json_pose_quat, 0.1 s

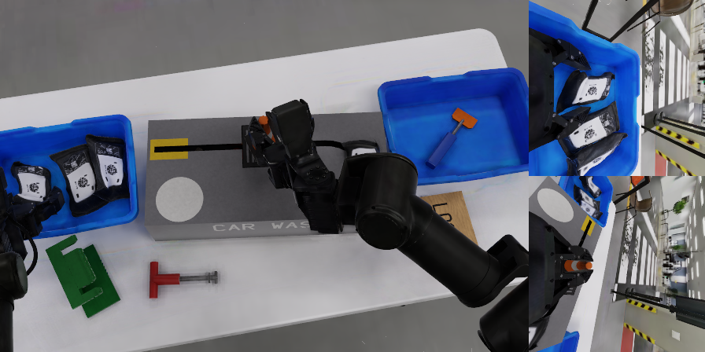R 578 0 236, 82 20 -54, 24 -97 0, 20. L 601 480 16, 69 0 -72, 0 -100 1, 86. Camera 139 71 1118, 36 -6 -93, -16 -99 0
{"right": {"position": [0.578, 0.000, 0.236], "rotation": [0.058, -0.871, -0.105, -0.477], "gripper": 0.020}, "left": {"position": [0.601, 0.480, 0.016], "rotation": [0.003, 0.928, 0.003, 0.372], "gripper": 0.086}}

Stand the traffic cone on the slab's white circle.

{"right": {"position": [0.565, 0.028, 0.239], "rotation": [0.069, -0.866, -0.126, -0.478], "gripper": 0.013}, "left": {"position": [0.601, 0.481, 0.016], "gripper": 0.087}}
